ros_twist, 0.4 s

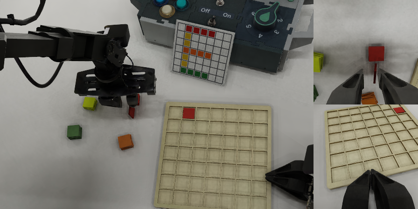R 190 -93 18, 23 81 -54, 96 -28 -1, 0. L 333 193 33, 2 -1 -100, 0 -100 1, 18. Camera 0 4 729, 42 16 -89, 7 -99 -14

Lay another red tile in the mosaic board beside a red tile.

right_twist: {linear: {x: 0.000, y: -0.001, z: 0.000}, angular: {x: 0.00, y: 0.00, z: 0.00}}
right_gripper: {position: 0.000}
left_twist: {linear: {x: 0.000, y: 0.004, z: 0.001}, angular: {x: 0.00, y: 0.00, z: 0.00}}
left_gripper: {position: 0.019}
